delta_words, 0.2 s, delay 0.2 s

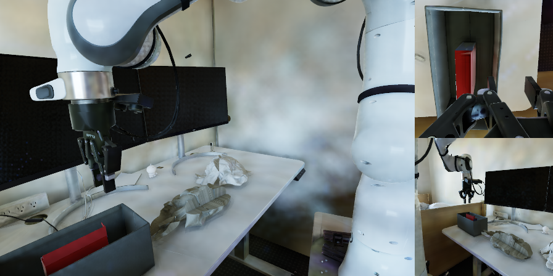R -218 188 421, 0 100 0, 76 0 -65, 39. Camera 458, -1 24 97, 100 4 0

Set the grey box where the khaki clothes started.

done
